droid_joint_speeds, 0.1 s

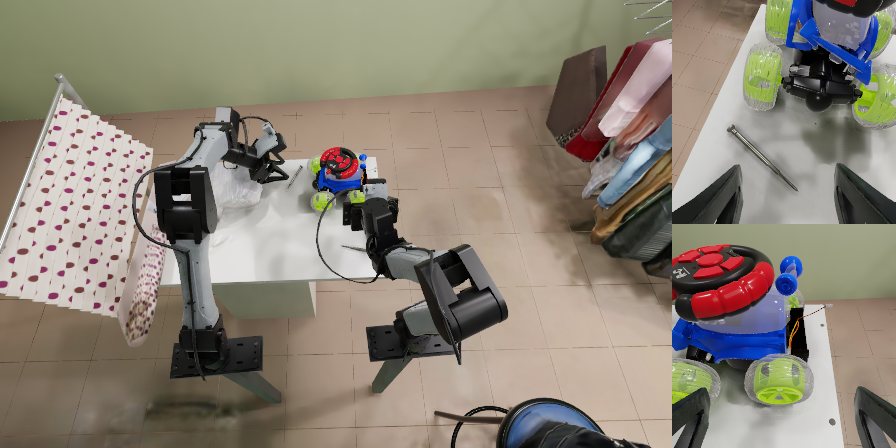R joints 19 75 17 34 14 10, 343 -155 101, 92 6 -40, 4 -100 -6, 90. L joints -5 132 108 -52 48 65, 475 62 86, 9 -75 -65, -98 -20 9, 58. Camera -196 -41 941, 49 -3 -87, -8 -100 -1

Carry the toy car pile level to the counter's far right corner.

[0.01, -0.02, -0.01, 0.01, 0.01, 0.00, 0.08, 0.00, 0.01, 0.02, -0.02, -0.01, 0.00, 0.41]
